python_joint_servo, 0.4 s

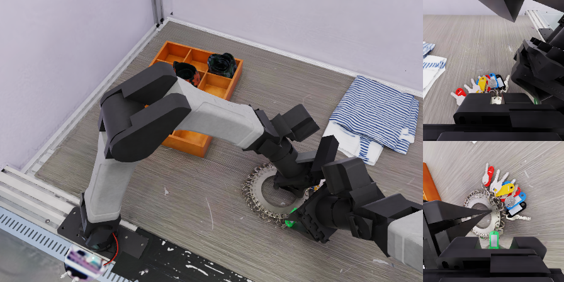R joints 44 77 41 -25 -3 70, 180 -65 53, 31 37 -88, -35 -81 -46, 18. L joints -46 114 72 -13 32 35, 268 -65 23, -3 -72 -70, -100 3 2, 0. Camera -126 -3 719, 53 22 -82, 40 -92 1
right.servo_j([0.763, 1.339, 0.715, -0.443, -0.046, 1.217])
right.gripper.move(0.018)
left.servo_j([-0.797, 1.981, 1.253, -0.228, 0.550, 0.616])
left.gripper.move(0.000)

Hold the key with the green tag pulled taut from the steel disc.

right.servo_j([0.772, 1.329, 0.744, -0.382, -0.098, 1.215])
right.gripper.move(0.000)
left.servo_j([-0.797, 2.018, 1.243, -0.279, 0.521, 0.612])
